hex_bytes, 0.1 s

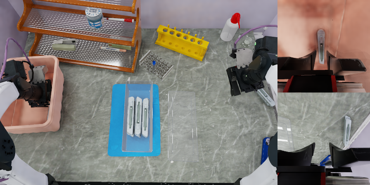R 361 757 358, -5 95 30, 96 -3 27, 53. L -388 823 339, 15 93 35, 99 -17 2, 38. Camera 845, -3 91 42, 100 3 0

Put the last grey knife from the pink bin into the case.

7B393480E81B7FE7B761F8008008008008008008DC
